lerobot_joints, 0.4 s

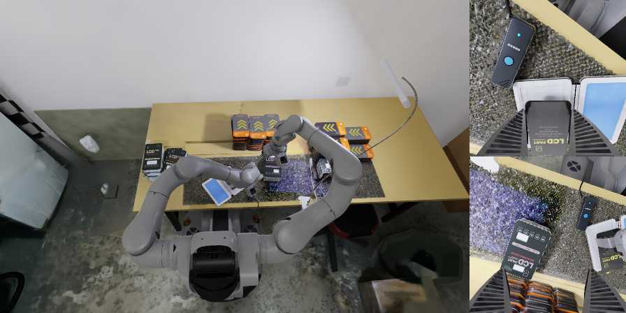R joints 31 -61 -118 -97 -40 64 40, 523 -268 214, 20 6 -98, -29 96 0, 119. L joints -7 -13 122 -83 -4 41 -66, 469 -92 51, 31 21 -93, -54 84 1, 65. Camera -170 -43 1379, 53 -3 -85, -5 -100 1
{"right_j1.pos": 30.6, "right_j2.pos": -60.5, "right_j3.pos": -118.5, "right_j4.pos": -97.5, "right_j5.pos": -40.0, "right_j6.pos": 64.1, "right_j7.pos": 39.7, "right_grip.pos": 99, "left_j1.pos": -7.1, "left_j2.pos": -13.2, "left_j3.pos": 122.4, "left_j4.pos": -82.5, "left_j5.pos": -4.2, "left_j6.pos": 41.5, "left_j7.pos": -66.2, "left_grip.pos": 54}

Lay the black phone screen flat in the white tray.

{"right_j1.pos": 32.2, "right_j2.pos": -59.9, "right_j3.pos": -121.0, "right_j4.pos": -97.1, "right_j5.pos": -40.5, "right_j6.pos": 63.8, "right_j7.pos": 37.9, "right_grip.pos": 99, "left_j1.pos": -7.5, "left_j2.pos": -15.1, "left_j3.pos": 123.7, "left_j4.pos": -80.7, "left_j5.pos": -7.0, "left_j6.pos": 41.3, "left_j7.pos": -64.6, "left_grip.pos": 49}
